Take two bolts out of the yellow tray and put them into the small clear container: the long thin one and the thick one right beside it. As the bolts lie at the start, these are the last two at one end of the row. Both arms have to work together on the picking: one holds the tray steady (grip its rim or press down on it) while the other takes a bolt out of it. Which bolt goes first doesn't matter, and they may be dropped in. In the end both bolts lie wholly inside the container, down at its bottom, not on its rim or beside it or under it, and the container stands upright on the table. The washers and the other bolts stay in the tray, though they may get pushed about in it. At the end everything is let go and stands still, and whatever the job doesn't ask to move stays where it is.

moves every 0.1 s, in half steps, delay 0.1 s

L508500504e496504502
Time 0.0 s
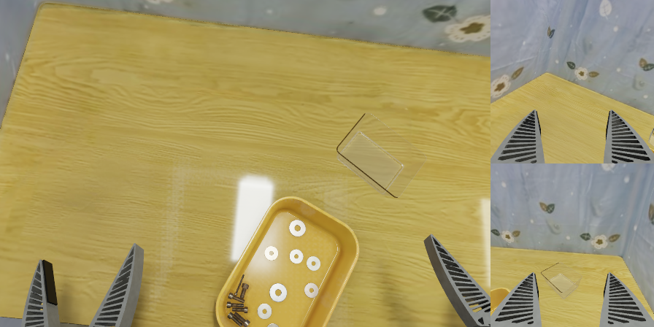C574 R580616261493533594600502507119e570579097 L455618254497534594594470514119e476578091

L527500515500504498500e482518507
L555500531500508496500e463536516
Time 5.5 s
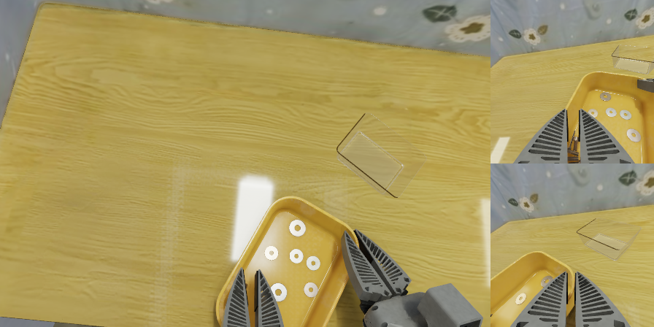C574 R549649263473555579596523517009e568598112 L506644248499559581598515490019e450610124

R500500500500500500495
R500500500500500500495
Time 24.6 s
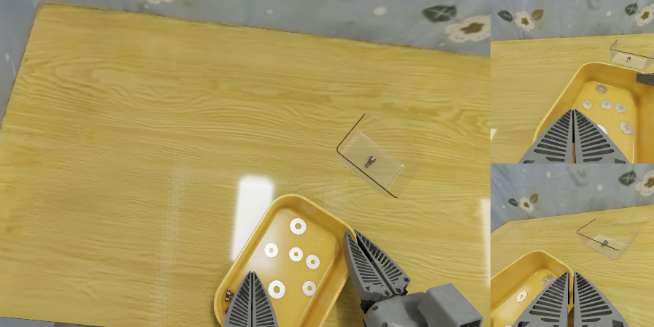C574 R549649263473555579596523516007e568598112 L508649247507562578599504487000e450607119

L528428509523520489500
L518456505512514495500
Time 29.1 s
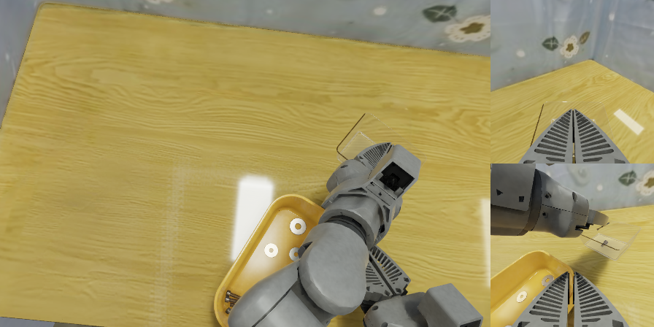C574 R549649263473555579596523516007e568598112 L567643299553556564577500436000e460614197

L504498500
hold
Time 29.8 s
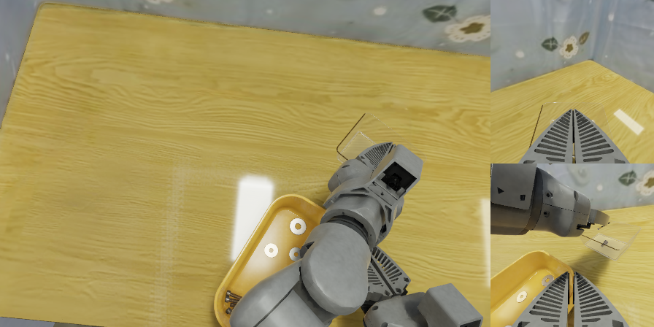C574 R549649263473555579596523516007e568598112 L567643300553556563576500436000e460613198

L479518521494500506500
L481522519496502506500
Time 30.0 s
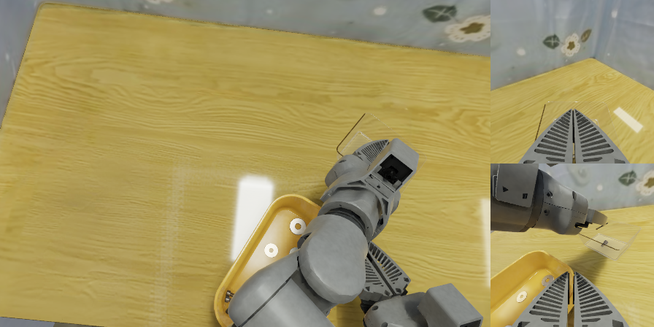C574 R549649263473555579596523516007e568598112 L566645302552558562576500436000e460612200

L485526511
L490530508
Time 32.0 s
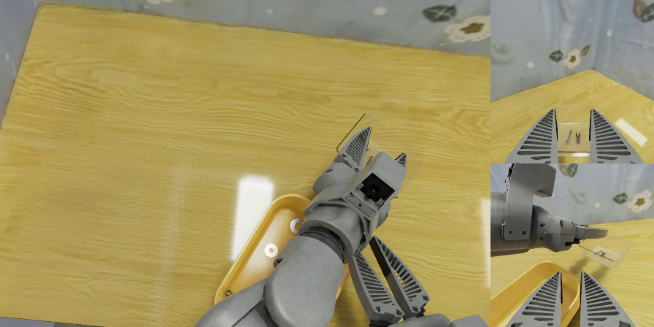C574 R549638259476548584596523515033e569588102 L562636298557546568576500436059e448613193

R502496502 L500496496
L500496500
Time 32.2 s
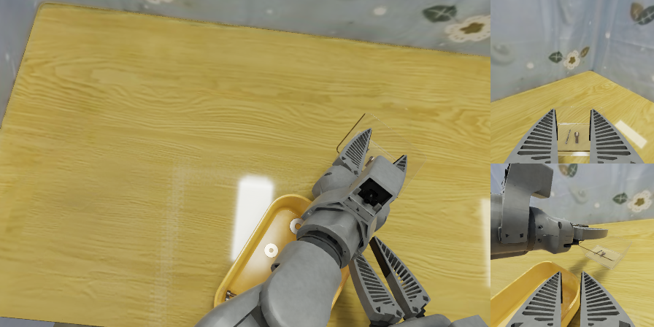C574 R550637259476548584596523515033e569588102 L562636298557546568576500435059e448614192

hold
L502496500
L502496500
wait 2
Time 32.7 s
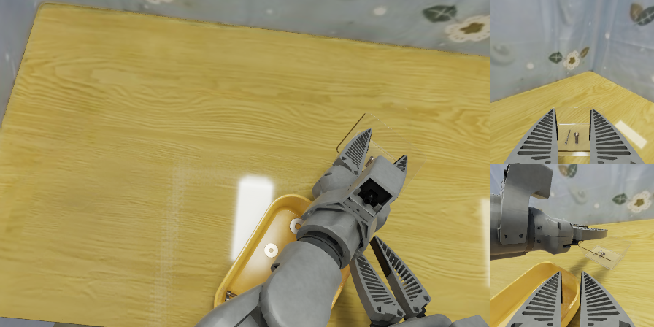C574 R550637259476548584596522515033e569588102 L562636298558545568576500435059e448614192

hold
hold
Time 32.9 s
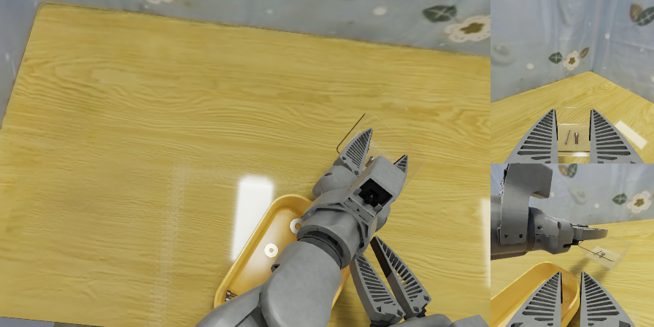C574 R550637259476548584596522515033e569588102 L562636298558545568576500435059e448614192

hold
hold
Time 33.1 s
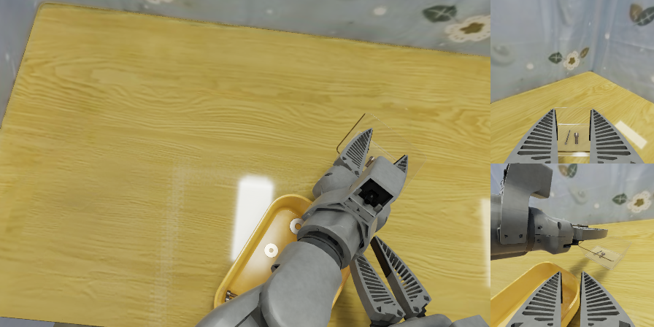C574 R550637259476548584596522515033e569588102 L562636298558545568576500435059e448614192

hold
hold
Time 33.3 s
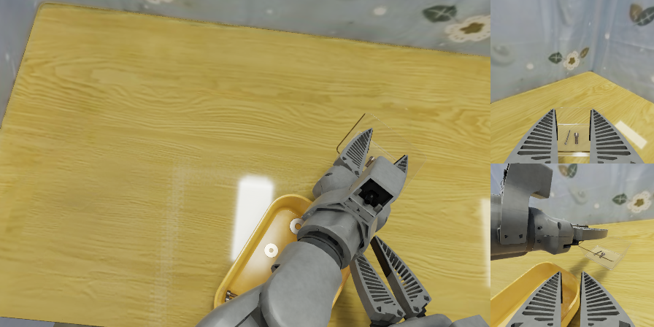C574 R550637259476548585596522515033e569588102 L562636298558545568576500435059e448614192

hold
hold
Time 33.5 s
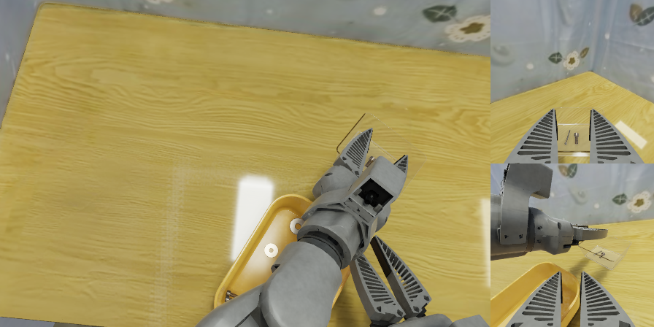C574 R550637259476548585596522515033e569588102 L562636298558545568576500435059e448614192

hold
hold
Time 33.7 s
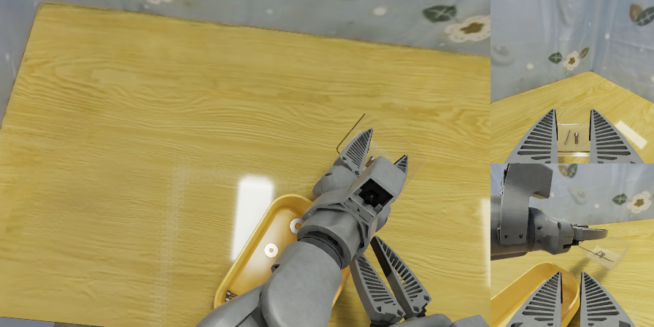C574 R550637259476548585596522515033e569588102 L562636298558545568576500435059e448614192

hold
hold
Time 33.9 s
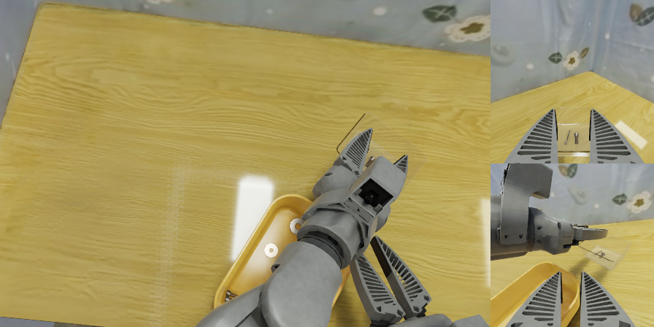C574 R550637259476548585596522515033e569588102 L562636298558545568576500435059e448614192

done
